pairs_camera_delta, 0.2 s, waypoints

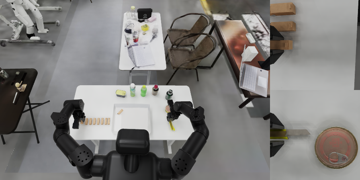R 324 274 1423, 1 52 86, 99 -14 7, 23. L -486 279 1419, -7 54 84, -100 -2 -7, 17. Camera 1378, 0 -54 -84

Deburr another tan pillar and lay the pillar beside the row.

R: position x=+0 y=+6 z=+9 rotation rx=+0.0 ry=+0.2 rz=+0.1 grip=-23 | L: position x=+2 y=+8 z=+6 rotation rx=+0.1 ry=+0.2 rz=-0.1 grip=-17
